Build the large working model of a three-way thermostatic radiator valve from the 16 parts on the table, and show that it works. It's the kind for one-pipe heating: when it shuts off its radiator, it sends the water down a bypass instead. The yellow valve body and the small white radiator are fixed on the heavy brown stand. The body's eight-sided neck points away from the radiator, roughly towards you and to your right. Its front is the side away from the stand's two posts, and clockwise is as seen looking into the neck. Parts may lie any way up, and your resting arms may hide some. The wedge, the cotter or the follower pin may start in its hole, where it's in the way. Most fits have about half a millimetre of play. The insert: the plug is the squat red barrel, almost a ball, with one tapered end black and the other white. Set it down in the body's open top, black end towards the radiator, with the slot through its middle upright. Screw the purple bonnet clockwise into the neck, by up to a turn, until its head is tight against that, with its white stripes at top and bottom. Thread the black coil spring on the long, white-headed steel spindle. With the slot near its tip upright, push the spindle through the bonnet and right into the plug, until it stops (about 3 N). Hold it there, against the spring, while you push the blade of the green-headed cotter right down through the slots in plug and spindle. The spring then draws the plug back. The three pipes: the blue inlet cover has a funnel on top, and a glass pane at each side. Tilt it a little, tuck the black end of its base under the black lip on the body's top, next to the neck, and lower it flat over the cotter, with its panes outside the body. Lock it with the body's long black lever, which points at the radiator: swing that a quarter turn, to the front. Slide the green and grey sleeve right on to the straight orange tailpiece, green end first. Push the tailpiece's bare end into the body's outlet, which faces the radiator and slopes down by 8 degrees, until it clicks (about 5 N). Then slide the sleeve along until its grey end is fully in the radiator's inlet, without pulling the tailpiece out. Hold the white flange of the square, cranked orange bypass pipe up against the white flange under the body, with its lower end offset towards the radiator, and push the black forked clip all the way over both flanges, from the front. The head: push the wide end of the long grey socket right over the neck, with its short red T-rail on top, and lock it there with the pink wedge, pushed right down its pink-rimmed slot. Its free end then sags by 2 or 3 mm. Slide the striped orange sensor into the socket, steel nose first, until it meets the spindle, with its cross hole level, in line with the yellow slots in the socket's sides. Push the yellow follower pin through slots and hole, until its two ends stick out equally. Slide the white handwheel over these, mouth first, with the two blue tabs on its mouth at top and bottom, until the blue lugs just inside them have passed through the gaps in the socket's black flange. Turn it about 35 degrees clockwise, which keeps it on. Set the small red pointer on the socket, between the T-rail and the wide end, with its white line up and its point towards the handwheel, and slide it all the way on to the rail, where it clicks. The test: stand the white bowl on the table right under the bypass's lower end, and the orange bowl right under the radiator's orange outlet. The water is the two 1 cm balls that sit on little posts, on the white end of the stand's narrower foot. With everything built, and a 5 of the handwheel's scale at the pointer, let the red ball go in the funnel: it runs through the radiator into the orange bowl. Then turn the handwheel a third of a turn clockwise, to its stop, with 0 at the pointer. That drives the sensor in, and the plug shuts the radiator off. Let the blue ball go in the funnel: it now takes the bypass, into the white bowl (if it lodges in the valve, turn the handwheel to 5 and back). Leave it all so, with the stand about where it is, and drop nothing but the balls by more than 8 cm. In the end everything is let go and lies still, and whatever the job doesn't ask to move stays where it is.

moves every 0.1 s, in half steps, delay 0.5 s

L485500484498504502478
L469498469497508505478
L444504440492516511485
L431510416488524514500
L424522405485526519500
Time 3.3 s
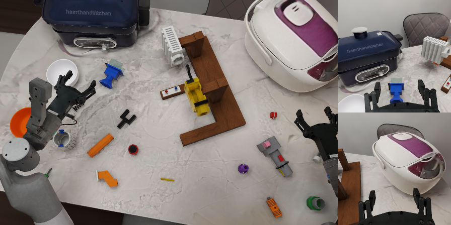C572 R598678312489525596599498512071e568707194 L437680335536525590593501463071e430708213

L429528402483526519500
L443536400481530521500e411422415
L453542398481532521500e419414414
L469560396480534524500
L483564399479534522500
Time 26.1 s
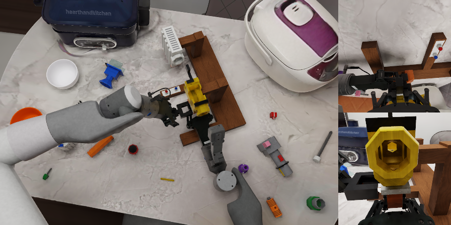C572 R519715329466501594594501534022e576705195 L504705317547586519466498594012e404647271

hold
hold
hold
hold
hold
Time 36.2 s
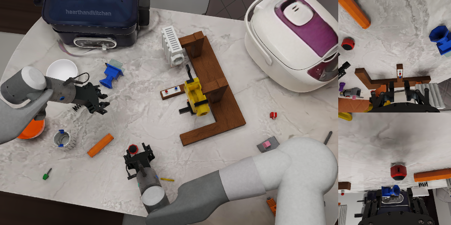C572 R472722292469571563410499457047e566649270 L451697323547586518466499594020e382629244

R492520501
R496514503
R496512503498500500491
R497514505498500500491
R498512502500500500494
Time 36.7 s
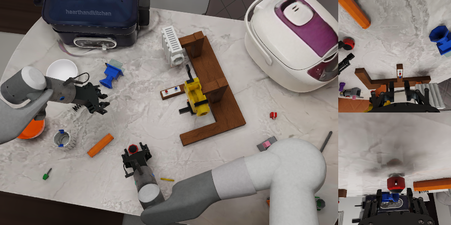C572 R470729293470571563410499457047e562653269 L451697323547586518466499594020e382629244

R498512502
R496512503
R498508502500502500460
R498502500500500500460e501512496
R500500500500500500467e504510497
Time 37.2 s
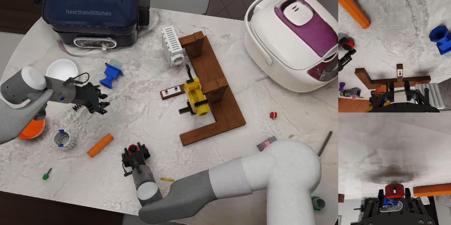C572 R469732294470572563410499457039e561654269 L451697323547586518466499594020e382629244

R502502500498502500467
R502502500500502500467
hold
hold
hold
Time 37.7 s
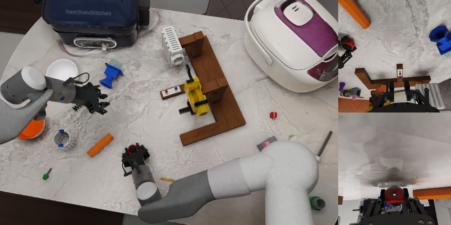C572 R468733294469571563410499457033e561656269 L451697323547586518466499594020e382629244

hold
R504480499498500498490
R508458497
R545444480482508503490
R583446460468518505490
R602450457463522506490
R603458451461522506490
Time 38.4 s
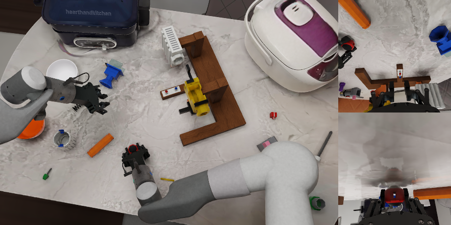C572 R469733294471573562409500458033e564655268 L451697323547586518466499594020e382629244

R608466456455526507490e609446462
R607470458449528508490e608442452
R601472473450530506490
R593480475448532506490
R580490483446532507490
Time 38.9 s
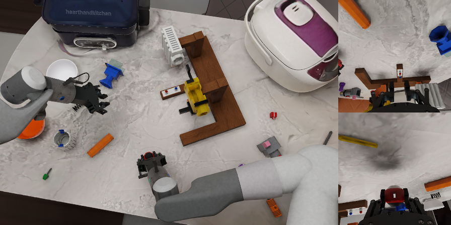C572 R486723285476585546405489471033e579650266 L451697323547586518466499594020e382629244

R571498490446532507490e544476460
R557506499446534507490e523478478
R552510508448532504490
R538520512446532505490
R527528514444532505490
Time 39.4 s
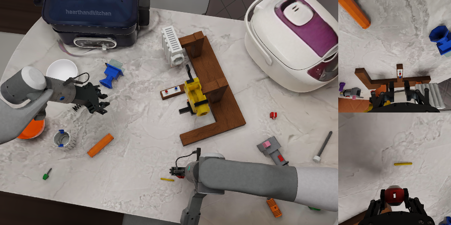C572 R511719273478597506403477505033e602642254 L451697323547586518466499594020e382629244

R511534520446530505490e459516537
R501538528446530505490e445520546
R497534531464520500490
R492530524478512500490
R491514508490506502490
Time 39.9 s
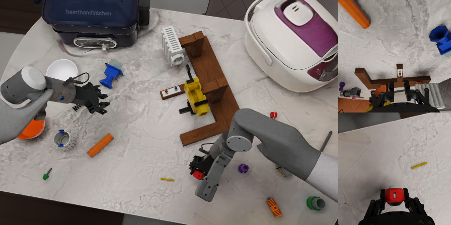C572 R524722273466586461412486546033e605642251 L451697323547586518466499594020e382629244

R499506504
hold
hold
hold
R500508500
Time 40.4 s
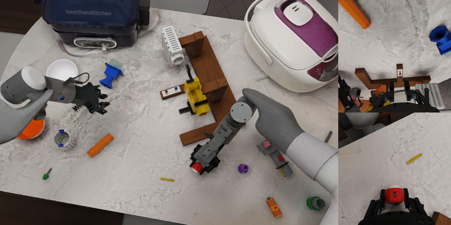C572 R523728278456570444421500562033e596647258 L451697323547586518466499594020e382629244

R500516500
R500520500
R500518500502500500490e484478515
R500516500e483470517
R504508501
R500508502
R500510502
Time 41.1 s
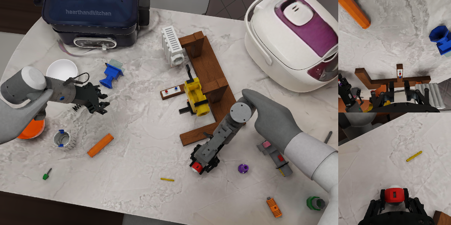C572 R523731278456570444422500562033e595647259 L451697323547586518466499594020e382629244

R500510500e482480513
R500506500500498498514e484478513
R505500503501498496509
R502500502502500500507
hold
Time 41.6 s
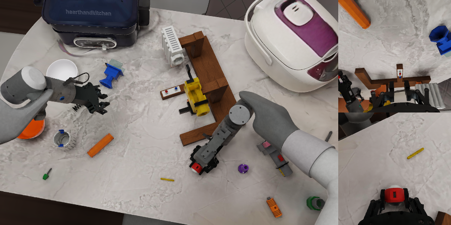C572 R523734278456571445422500562033e593645261 L451697323547586518466499594020e382629244

hold
hold
hold
hold
hold
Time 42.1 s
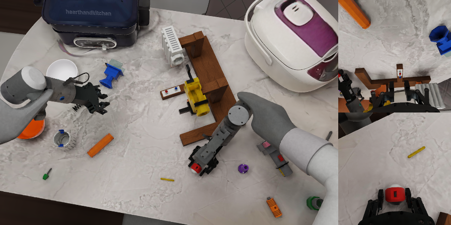C572 R523735278456571445422500562041e591642262 L451697323547586518466499594020e382629244

hold
R505480507
R510462514
R509450517514500488507
R506448513531500477507e514400490
R500458502542498469505e510388484
R501476494545498464500
R494480487543498467500
R494480487543498467500
R494482487543498467500
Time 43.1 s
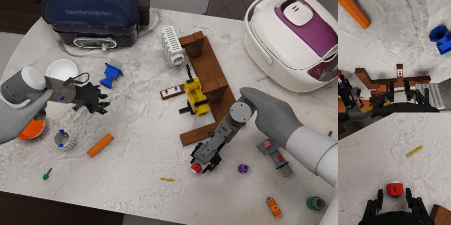C572 R524727280462580453422499562046e593633261 L451697323547586518466499594020e382629244

R494484487541496467500e463464508
R494484487539496467500e452476516
R487484484536498470500
R490488487529498477500
R493492493522496484500
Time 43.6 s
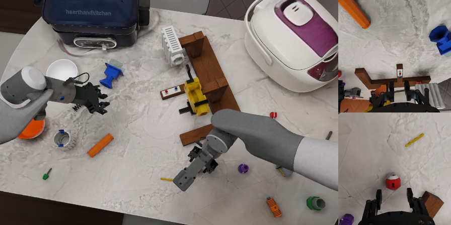C572 R524722280488598486422499563047e591614258 L451697323547586518466499594020e382629244

R497496496509498492500
R497500496
R498500500
hold
hold
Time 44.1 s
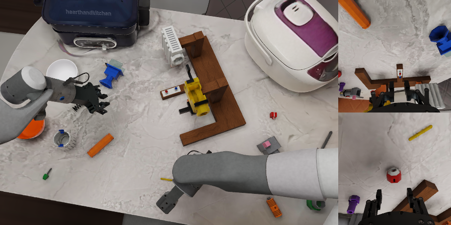C572 R523719277515597519422499562047e578607262 L451697323547586518466499594020e382629244

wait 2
R502522502
R503540504
R504534501
R504528501498500498500
R503528504
R503528504
R502522502e507526507
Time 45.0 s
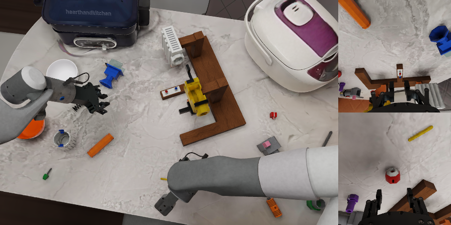C572 R522722277515597520421499562047e575608263 L451697323547586518466499594020e382629244

R502516502e511524504
R502514500498502500491
R502512502498502500491
R502512502500500500493
R502512502
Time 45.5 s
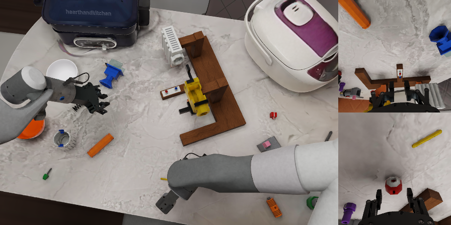C572 R523728278516597519421500562047e574612265 L451697323547586518466499594020e382629244

R502514502
R502510502500500500461
R502504502500500500461e508510501
R502500502500500500467
R502502500500502500467
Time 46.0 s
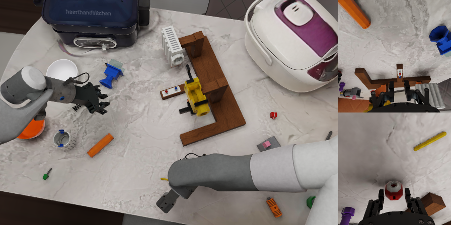C572 R523731278516597519421501562039e574616266 L451697323547586518466499594020e382629244

R500502500500502500467
hold
hold
hold
hold
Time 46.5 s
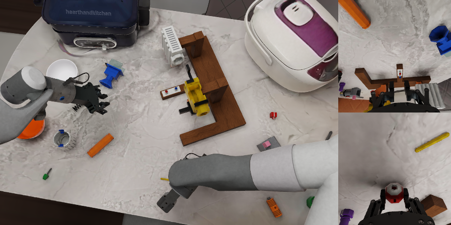C572 R523732278516597519421501562033e575617267 L451697323547586518466499594020e382629244

R500478502
R499456504500498502490
R478424528503488508490
R463404549504480510490
R454396566506478513490
R453398573509476515490e526466473
R455400574508472513490
R456402576508470513490
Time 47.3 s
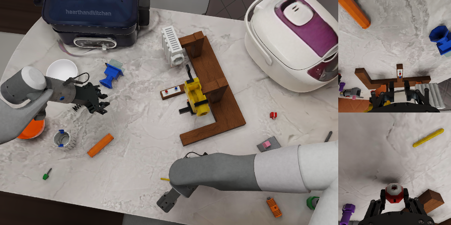C572 R522725280513597518419500559033e577613264 L451697323547586518466499594020e382629244

R463402581510466511490
R469402582510464509490
R479410582509462505490
R487416583510458500490
R505434580510458496490
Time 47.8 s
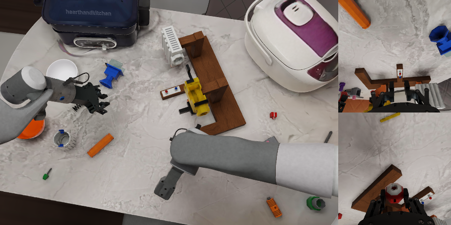C572 R511703294498597523409489539033e581604259 L451697323547586518466499594020e382629244

R519448576509458492490
R546478569506456485490
R565500564505456479490
R560520547501470484490
R547530527498484488490
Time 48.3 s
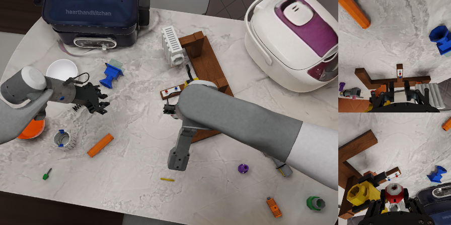C572 R506681313486596526401485502033e582601257 L451697323547586518466499594020e382629244

R524522510499492494490
R509508505
hold
hold
hold
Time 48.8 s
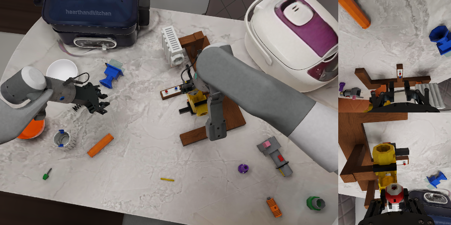C572 R517679328490596525406499467033e582604259 L451697323547586518466499594020e382629244

R500504498
R499508496498500500490
R499510496
R500512498496502501490
R500508498
R502504500
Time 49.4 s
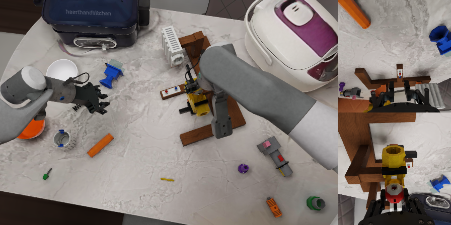C572 R520681329491597525406500465033e582606260 L451697323547586518466499594020e382629244

hold
hold
R502504500
R504508501
R502516502
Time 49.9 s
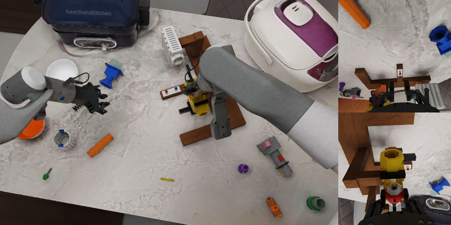C572 R519683329490597523406499465033e582607260 L451697323547586518466499594020e382629244

R502522500
R500518498
R500514500
R500514500
R500516500
R500514500
R502514500
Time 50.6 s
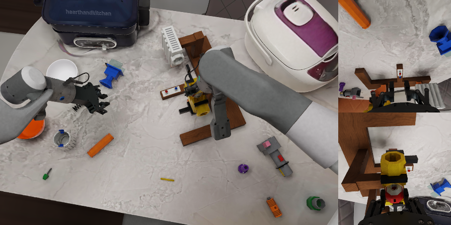C572 R520685329491597523406499466033e582608261 L451697323547586518466499594020e382629244

R502514500e498496500
R500510498500500500514e496494499
R502500502502500498510
R502500502502500498508
hold
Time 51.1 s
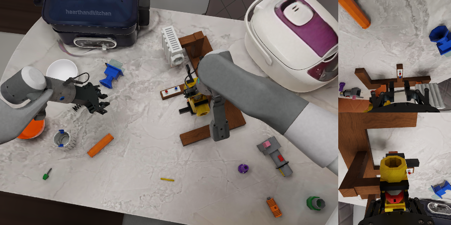C572 R520689329491597523406499466033e583610261 L451697323547586518466499594020e382629244

hold
hold
hold
hold
hold
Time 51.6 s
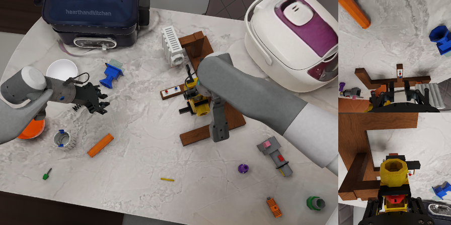C572 R520690329491597523406499466041e583609261 L451697323547586518466499594020e382629244

hold
R501478494 L521504491500500498514
R502458489 L540508481501498496514
R529438479497514507500 L575516463501500496510
R556432471494530511500 L598522454501500494500
R587456474492546515500 L611524445501502494500
R599486472489554520500 L610524443501500494500
R606510468487558522500 L610524443499500494500
R602516469487558522500e585528437 L610524443499502494500
R602526467485558523500e579536436 L612524443501502496500e535530555
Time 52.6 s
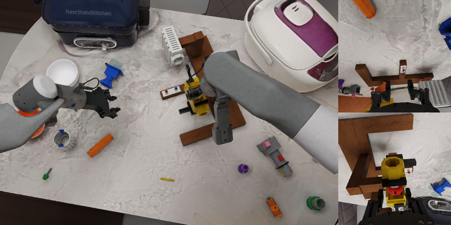C572 R525680324490597521403495476041e588605255 L464699319550584521463498593033e383630246

R600532467485558523500 L612524443501502494500e542536560
R602540467485558523500 L614524439499502492500
R600544467485558523500 L612524441501502494500
R600552465485560523500 L612522441501502494500
R600558465485560523500 L612524441501502494500
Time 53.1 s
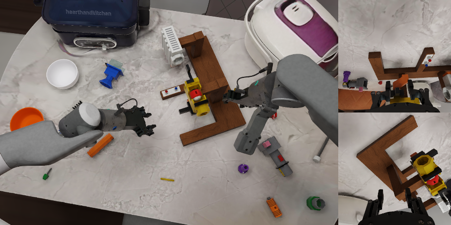C572 R548680317482597519405478522041e605605241 L488703308553581524461498592033e388632255

R575550474489544518500 L612524441501502494500e589556558
R552540481494530513500 L614522439499500492500e596562551
R525520492497516507500e511526480 L614522441499500492500
R509508494498506502500 L612522441501500492500
L612522441501500492500
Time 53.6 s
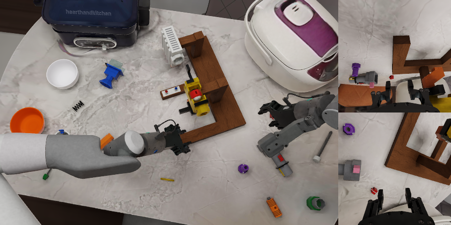C572 R573691309473594519435468569041e620615225 L515708296557577527459498591033e403640270

L610524441499500494500
L586520454
L563516463499502496500e562538494
L530508483e527526493
L510504488
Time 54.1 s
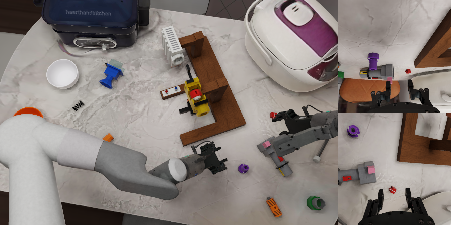C572 R582698306470593520452467581041e624621218 L543713284562572530457499590033e427652281

hold
hold
hold
hold
hold
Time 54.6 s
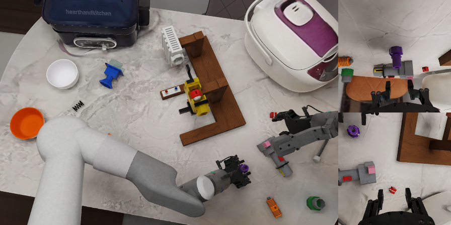C572 R582698306470593520452467581041e624621217 L559716276564570530458500591033e444661282

L509520503
L515538506
L510532500
L508526501
L511524502
L508526501
L506522499
L506516499498502500500
L506512499498502500491
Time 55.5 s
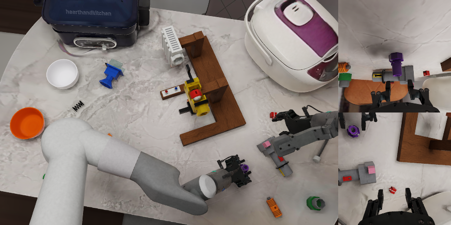C572 R582698306469593520452467581041e624621217 L561722277564570530457500590033e446663282

L506512501500502500491e501514494
L506512497500502500494e501518494
L504510497
L506510499
L504506499500500500475
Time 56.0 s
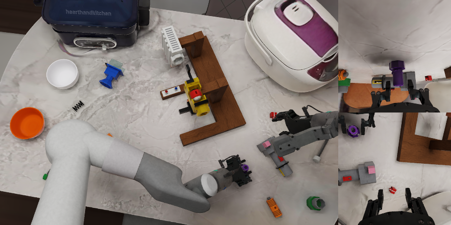C572 R582698306469593520452467581041e624621217 L563726278564571530458501591032e447665281

L502502498500500500475
L502500498500500500481
L502500498500500500481
L502500498500500500481
hold
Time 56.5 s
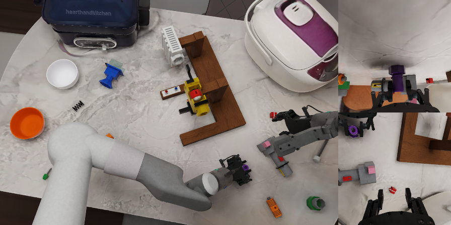C572 R582698306469593520452467581041e624621217 L564729278565571529458501591022e447667280

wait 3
R479502495509496505500 L496478501498500498490
R458504491520492511500 L494456501
R426506480535486518500 L452442514481488481490
R402508471547480525500 L414440522462478466490
R393508463545480527500 L386458533453472463490
R398512462541482526500 L389464528453472461490
R407512467538482524500 L385470529453472463490
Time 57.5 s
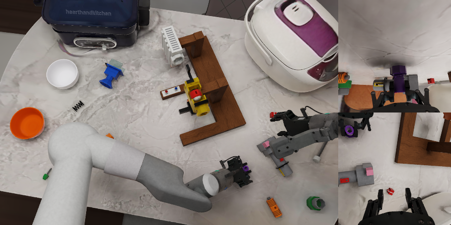C572 R578698306466590526451459577041e625624213 L563726277565571528458502591019e441667278

R416514467534484523500 L385470529453472463490
R420514469534486521500 L386470531453472463490e379480394
R422514468533486519500 L385472529454472465490e399472393
R420514469532484519500 L385472529452472465490
R418516469532484519500e498522551 L385472529453472463490
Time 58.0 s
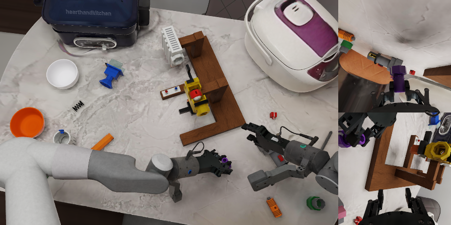C572 R556699301445566551452425546041e628632200 L543715282580557518450547573019e413665270

R413518466536482520500e493538568 L384476531454472465490
R407520465538482524500 L383478527454472465490
R396524458541480526500 L409482523465478473490
R392520459545478525500 L434492517475484484490
R413522464533482519500 L469494507487492492490
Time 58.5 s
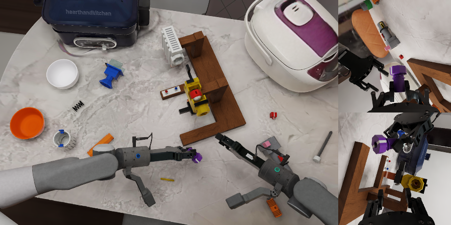C572 R536699296428535560464407510041e627635204 L515705287592534518462587531019e386659247

R437516476525486514500e463570547 L486502502
R470510489513494508500e482540515
R491508497
hold
hold
